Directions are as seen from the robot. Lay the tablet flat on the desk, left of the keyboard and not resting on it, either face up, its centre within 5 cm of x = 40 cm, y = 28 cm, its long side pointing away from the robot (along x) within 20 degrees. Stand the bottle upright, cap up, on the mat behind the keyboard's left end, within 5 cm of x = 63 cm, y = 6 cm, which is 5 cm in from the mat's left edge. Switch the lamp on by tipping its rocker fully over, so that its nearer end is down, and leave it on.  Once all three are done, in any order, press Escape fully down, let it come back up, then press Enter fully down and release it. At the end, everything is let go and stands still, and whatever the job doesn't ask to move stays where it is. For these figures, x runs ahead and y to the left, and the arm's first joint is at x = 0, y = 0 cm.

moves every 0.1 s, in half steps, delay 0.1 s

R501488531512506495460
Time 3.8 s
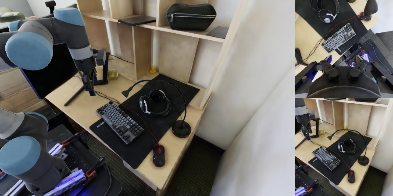C542 R438590370502600500516500401085

R501474563526514492460
R501456607546524485460
R501448627555528481473
R499442642560530479488
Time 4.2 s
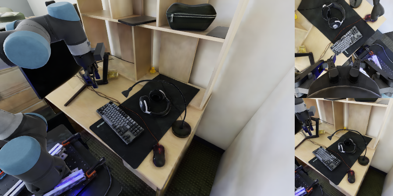C542 R439585383509598518507517402051

R497442641558530480500
R498442640559530481500
R498444640559530481500
R498446640559530481500
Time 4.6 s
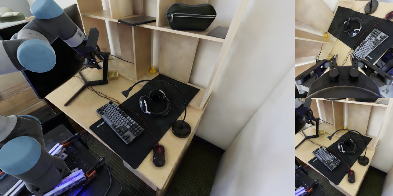C542 R440573408529582549494553415044

R498448640558530480500
R498448640558530480500
R499448638558530480500
R499446638559530481500
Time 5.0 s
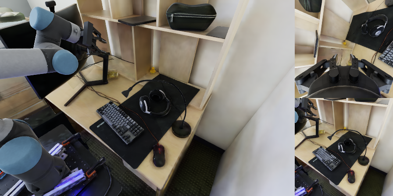C542 R440561437552550569490584447044

R502446637559530481500
R508446638557530482500
R513448639554528482500
R531458635546524485500
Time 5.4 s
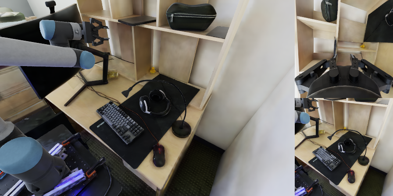C542 R442550462570516570494598482044

R546466632538520485500
R577482620521512491500
R594494609509504496500
R590504581
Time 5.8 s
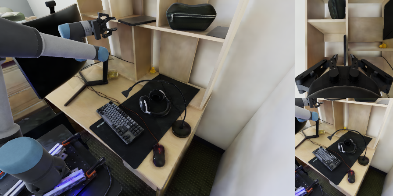C542 R454545484576500565500600500044

R573506562
R547508538
R536508530
R518508517
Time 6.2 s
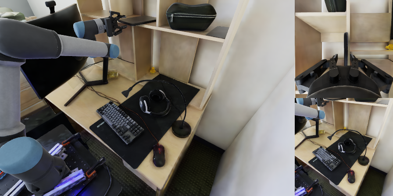C542 R463545492576499565500600500044

R509508508
R503508502
R502508501
R502506501
R502506501
R502506501
R502504501
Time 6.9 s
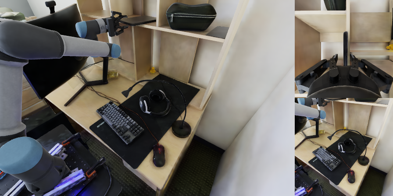C542 R465545494576500565500600500044

hold
hold
hold
R500502500500500500460
R500502500500500500460
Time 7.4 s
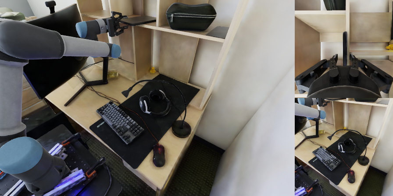C542 R465545494576500565500600500044

R500500500500500500460
R500500500500500500470
R500500500500500500484
R500498500500500500487
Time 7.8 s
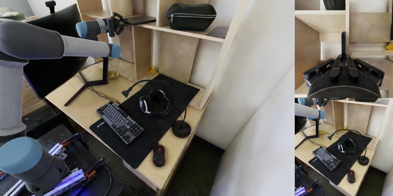C542 R465546494576500565500600500013

R500498500500500500487
R500498500500500500487
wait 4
R490480490
R480462482
R439460449
R406470423
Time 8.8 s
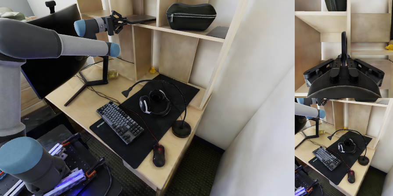C542 R462542491576501565500600499013

R380482399
R378482398
R378486398
R378490398
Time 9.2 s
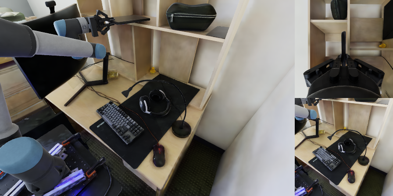C542 R441541474576501565500600499013

R384510397501500503490
R386526398498498503490
R396556404495496509490
R405574409493494508490
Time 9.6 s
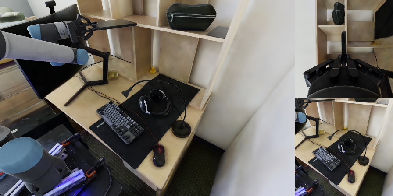C542 R421546456576504565498600497013

R419598417491494511490
R426604421491494511490
R428610424490494513490
R428610424490494513490
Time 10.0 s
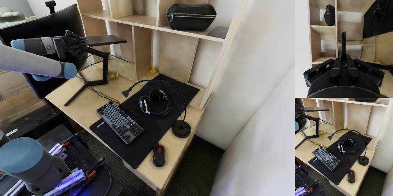C542 R408566442572514567490599490013

R428610424489494512490
R428610424490494510490
R428610424491494511490
R430612425491494511490
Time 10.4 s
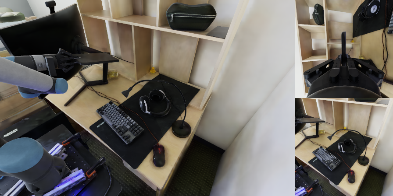C542 R395587428569524569484597482013

R432612426490494513490
R432614426489494512490
R437616434491494511490
R444618440493496508490
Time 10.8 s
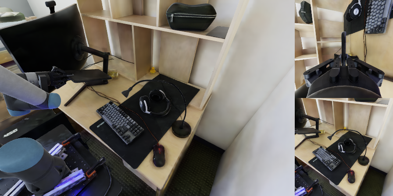C542 R384605417564533569478594476013

R456618452495498504490
R465618457496498502490
R473618466
R477620468
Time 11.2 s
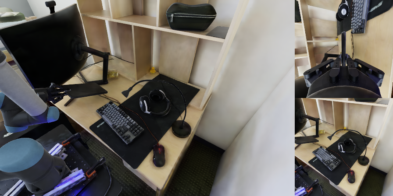C542 R376629408562538569475593472013

R484600479
R490578485
R496544495
R498528496
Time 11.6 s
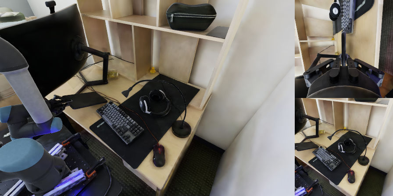C542 R374645405562538569475593472013

R498510499
R498504499
hold
hold
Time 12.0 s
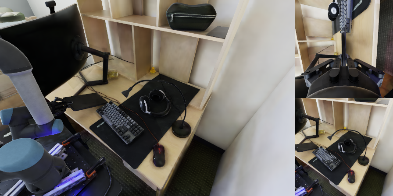C542 R374647405562538569475593472013

hold
R500506500496500502540
R502514501494500506540
R505524503491500508540
R506528506489500512540
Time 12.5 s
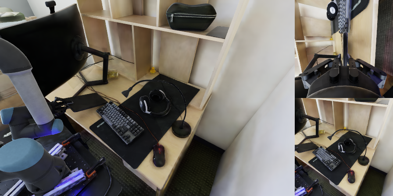C542 R374649406561541568473591469034

R508530507486500513540
R508530507486500513540
R509530505487500511528
R509530505487502511516
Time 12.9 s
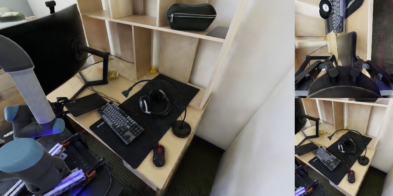C542 R375655407557551564466586461080

R499522497490502510505
R491514488493500508500
R479504476
R476502470
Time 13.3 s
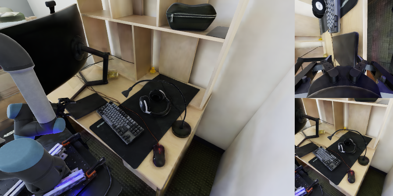C542 R374658405554557561462582457085

R474482469
R476464470
R487428483
R494406494
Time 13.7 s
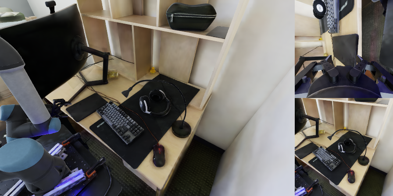C542 R369653400554557561462582457085

R531408531496490507500
R557428558493480512500
R588462587490468517500
R594480598490466517500
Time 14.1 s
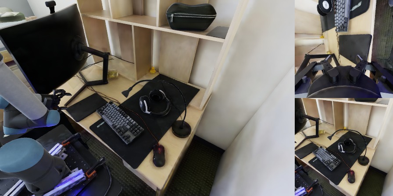C542 R376640407547562564461579452085

R603494602489464519500
R602494604489464519500
R603492602488464521500
R602492604489464519500
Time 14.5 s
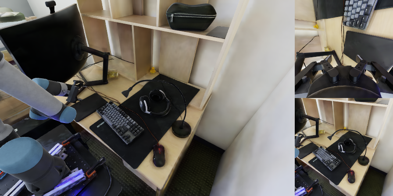C542 R396638428520572567465569437085

R602492604489464519500
R601494606491464520500
R596498610488464521500
R591502612489466519500
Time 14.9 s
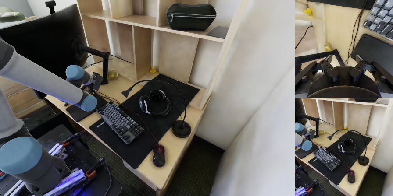C542 R414637448496577564473560425085

R583510617489466519500
R577518620491468520500
R562530625490468517500
R551538628491470516500
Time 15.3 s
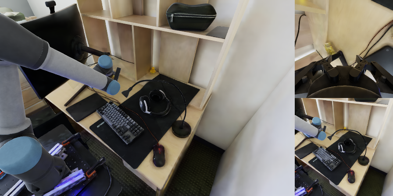C542 R428640470474579555482553417085

R538546630492472514500
R530550632493474517500
R519544608493480512500
R514536584494484510500
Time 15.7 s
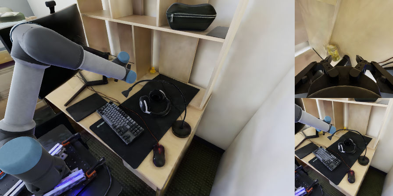C542 R434648493459579546492547412085

R507518541497492505500
R501510519
R497502498
hold
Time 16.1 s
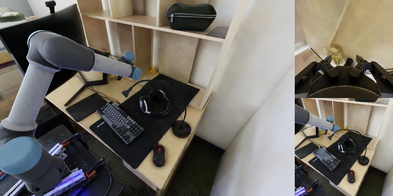C542 R435650498456578544494546411085

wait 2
R485506519
R472512537
R452522564
R443528576
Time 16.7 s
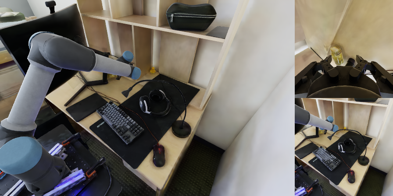C542 R432651502456578544494546411085

R442536577
R449540565
R460542551
R465540542
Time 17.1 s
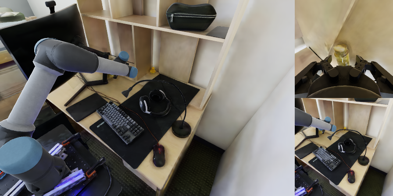C542 R421658516456578544494546411085

R475534532
R480528523
R490516513
R495508504
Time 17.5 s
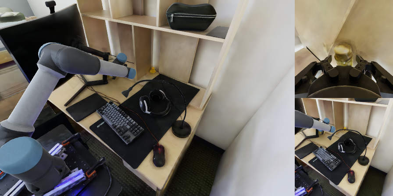C542 R417663521455578544494546411085

hold
hold
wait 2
R500502500500498500460
R499502502500498500460
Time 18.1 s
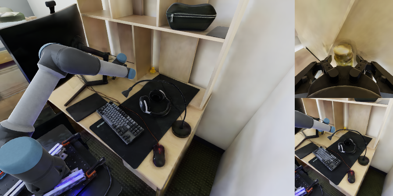C542 R417663521455578543494546411084

R499502502500498500460
R502500501500500500460
R500502500500500500460
R500502500500500500460
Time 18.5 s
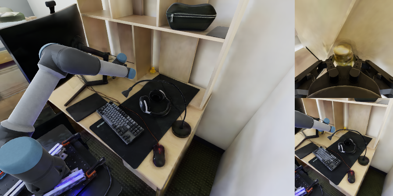C542 R417663521455578543495546411063

R501502498500500500460
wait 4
R516490493500512500490
R531478486500526500490
R561462466497540494490
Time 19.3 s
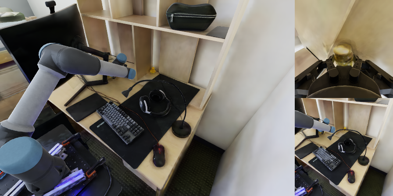C542 R419662520458578546489546412063

R579450455495546488490
R599448428488538472490
R607452409482526462490
R602452386476516449490
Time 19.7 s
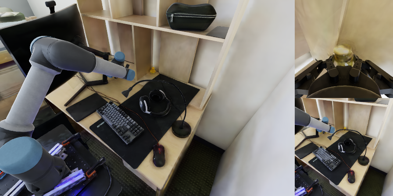C542 R432657510477584549475543413063

R590448379476512445490
R567442370476508438490
R553438367475506435490
R539436363476504433490
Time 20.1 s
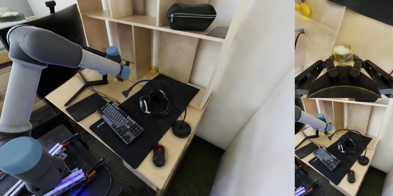C542 R448649484517593532484534408063

R538436365475504435490
R540446373475506435490
R544456382477510436490
R552476396479514435490
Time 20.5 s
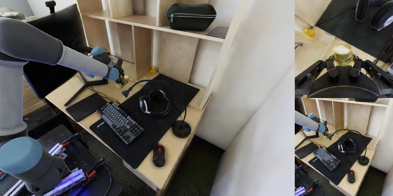C542 R456641460554583515492523403063

R555486407482516439490
R561500417484520440490
R561506422485520441490
R553524436488518449490
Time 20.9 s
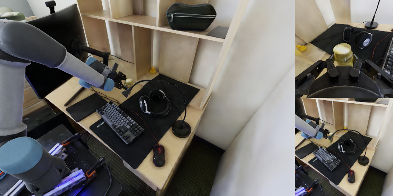C542 R467641444582557499487516402063

R541536448489514459490
R520538472494508478490
R509530489498504492490
R502514501
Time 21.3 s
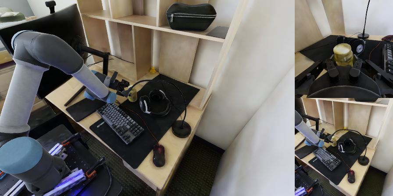C542 R472647437591541491484513402063

R502504501
R502496501
R502496501
R503494502
R503494502
R502496501
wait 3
R500500500
R500502500
R500504500
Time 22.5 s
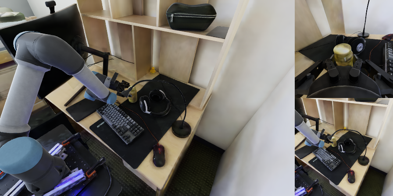C542 R472648437591541491484513402063

R500506500
R500508500
R500510500
R500510500
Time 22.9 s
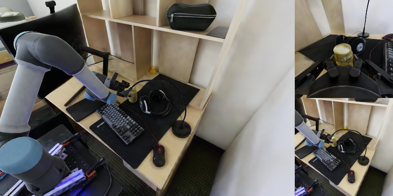C542 R472649437591541491484514402063

R500512500
R500510500
R500510500
R500510500
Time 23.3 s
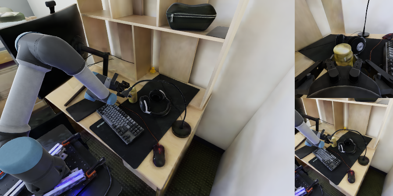C542 R472649437591541491484514402063

R500512500
R500512500
R500500500
hold
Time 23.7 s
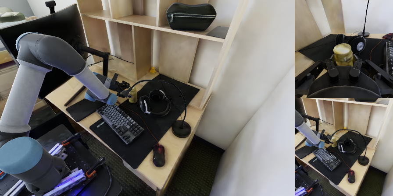C542 R472650437591541491484514402063

hold
R500506500
R500506500
R500504500
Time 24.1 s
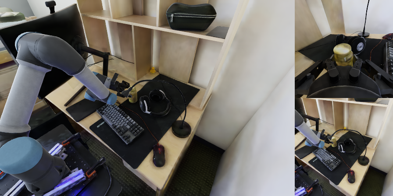C542 R472650438591541491484514402063

hold
R500502500500500500522
R498502499500500500522
R498500499500500500522
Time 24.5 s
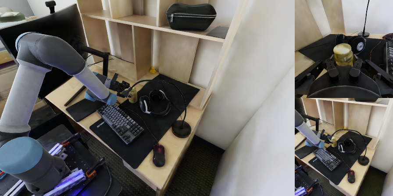C542 R472650438591541491484514402067

R496498500500500500518
R483486502500500500506
R468472503
R446452506
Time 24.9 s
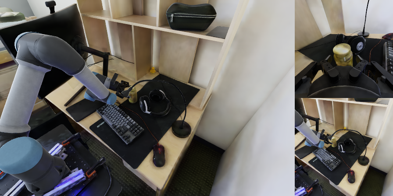C542 R470648438591541490483513402085

R433440508
R436444507
R450454506
R473476503
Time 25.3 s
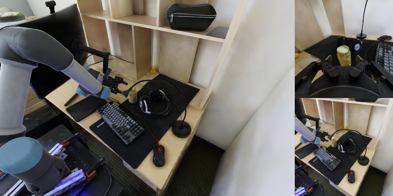C542 R460640439591541490483513402085

R487486502
R497496498
R497496498
R497496501
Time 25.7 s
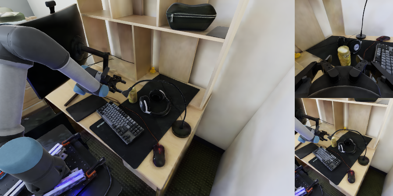C542 R458639439591541490483513402085

R497496501
hold
hold
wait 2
R515480511492498509460
